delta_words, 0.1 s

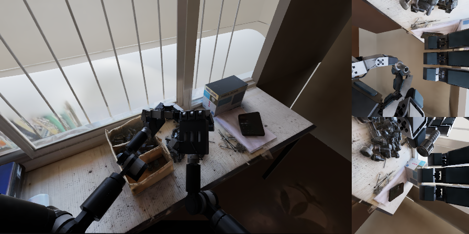R 83 548 481, 40 75 53, -58 65 -49, 12, tips -111 -70 127, -103 -103 121, -64 -102 118, -43 -121 112. L 24 522 535, 88 -17 -44, 44 62 65, 32, tips -113 68 129, -101 104 130, -79 124 128, -55 142 121. Base. Camera 779, 0 71 71, 100 0 0

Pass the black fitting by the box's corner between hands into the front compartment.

R left 1 up 4 tipaway 1 close 1t500500500i500500500m499499500r500499500 L right 1 near 1 tipaway 0 close 1t500501500i500500500m500500500r500500500 B500500500
